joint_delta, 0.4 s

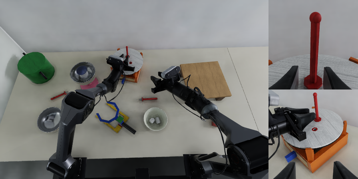R joints 17 87 -43 -56 -25 53, 382 -114 217, 73 56 -40, 56 -82 -12, 39. L joints -25 135 -81 -6 -43 3, 571 44 131, 93 -36 -12, -36 -93 0, 26. Camera -1 -2 857, 44 0 -90, -2 -100 -1

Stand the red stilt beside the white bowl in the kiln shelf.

R609521468708741654501 L496393604500483500499
